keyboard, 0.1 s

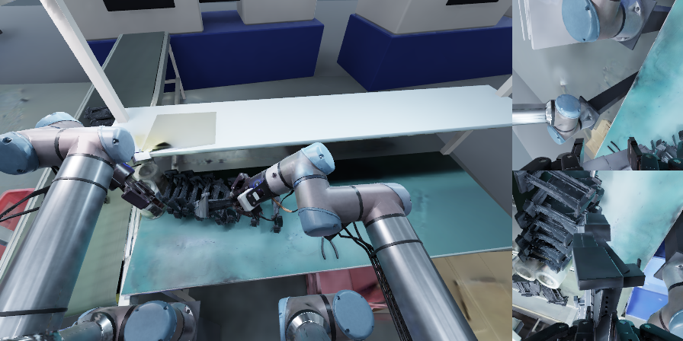R -82 543 324, -74 68 3, 23 30 -93, 17. L -278 515 290, 64 69 -34, -32 64 70, 49. Camera 926, 0 77 64, 100 0 0

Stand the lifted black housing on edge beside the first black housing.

R> d15 w6 k2 e6 x17 L> f3 w4 k3 q5 j2 x1
